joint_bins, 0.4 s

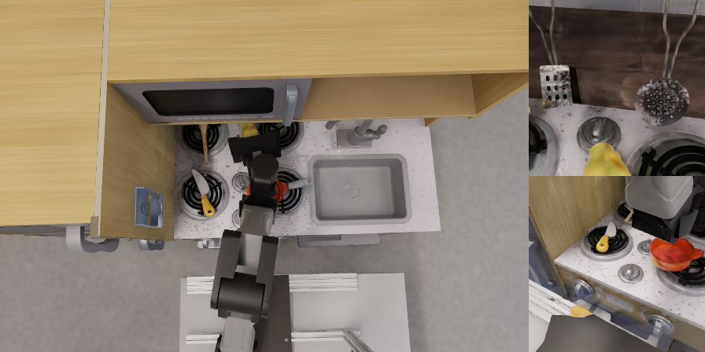R joints -12 121 52 50 -18 -7, 507 -61 28, 94 12 -32, 13 -99 2, 70. Camera 225 -72 995, 18 -1 -98, -6 -100 0

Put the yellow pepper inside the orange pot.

128 128 128 127 128 128 240
